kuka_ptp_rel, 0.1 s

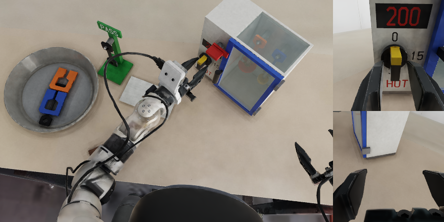R joints 29 -75 -12 -14 55 -10 20, 276 -243 110, 81 45 -38, 54 -82 20, 70. L joints -37 20 -29 20 -29 -2 -6, 422 19 83, 83 -55 -2, -55 -83 1, 27. Camera 72 32 681, 34 7 -94, 19 -98 0

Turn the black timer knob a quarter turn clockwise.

R: GRIP(70.0)
L: GRIP(21.5)
